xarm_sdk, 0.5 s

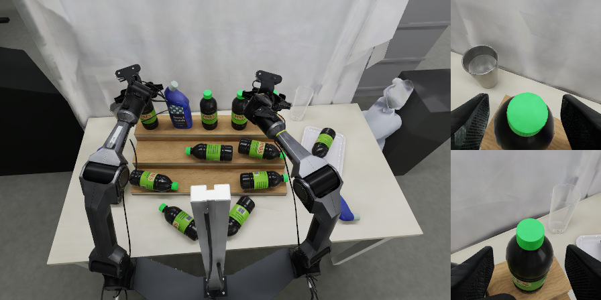R 486 -222 336, 75 -37 -55, -44 -90 1, 61. L 554 247 312, 70 27 -66, 37 -93 1, 61. Camera -159 -22 976, 56 -4 -83, -6 -100 0
right.set_servo_cartesian([486.1, -221.8, 336.2, 179.5, -56.7, -25.5])
right.set_gripper_position(526)
left.set_servo_cartesian([554.5, 246.7, 312.2, 179.4, -48.4, 21.9])
left.set_gripper_position(522)

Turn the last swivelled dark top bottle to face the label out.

right.set_servo_cartesian([511.7, -233.1, 321.8, 180.7, -57.0, -26.6])
right.set_gripper_position(530)
left.set_servo_cartesian([521.5, 238.2, 323.7, 181.0, -44.2, 17.4])
left.set_gripper_position(586)
